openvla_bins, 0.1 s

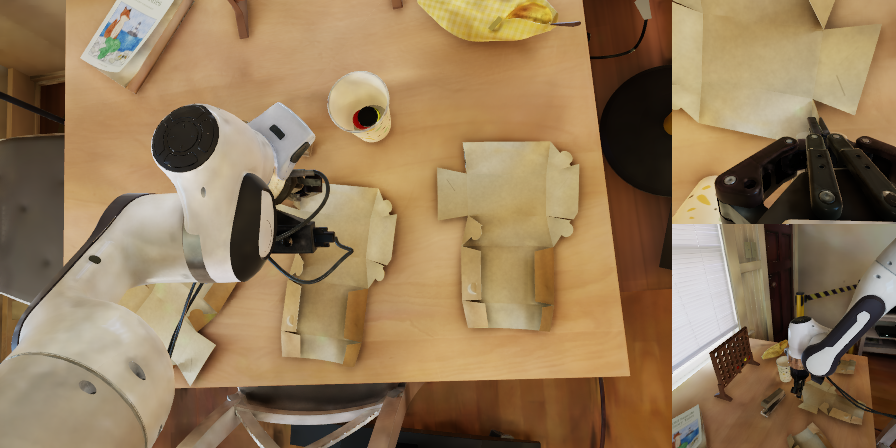R -63 -46 856, 23 10 97, -97 4 23, 3. Camera 848, -24 -12 -96

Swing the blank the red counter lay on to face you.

126 127 129 127 127 124 1
